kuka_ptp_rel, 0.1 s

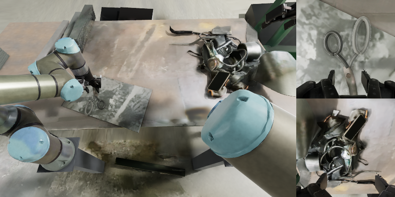R joints 45 -126 111 -94 -70 -40, 375 -497 415, 46 3 -89, 1 100 3, 88. L joints 46 -100 140 -130 -90 -47, 328 310 74, 0 0 -100, -6 100 0, 52. Camera -139 6 745, 52 -1 -86, -3 -100 0

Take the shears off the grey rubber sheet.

L: PTP_REL {A1 0.01, A2 0.26, A3 0.21, A4 -0.41, A5 0.01, A6 0.01}
L: GRIP(51.8)
